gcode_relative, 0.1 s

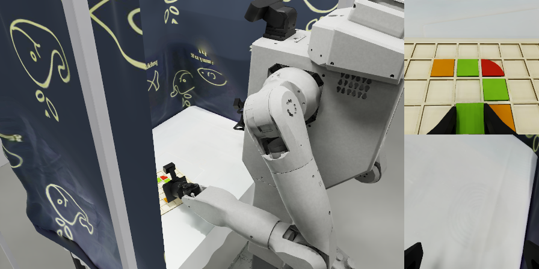R 359 -268 134, 77 -2 -64, 31 -86 40, 89. L 420 177 20, 84 -26 -47, -28 -96 3, 24. Camera -275 892 949, 48 -67 -56, -81 -59 0

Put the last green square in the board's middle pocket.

T2 G91 G1 X-0.2 Y0.9 Z-0.1 A0.0 B0.0 C0.0 S22.4
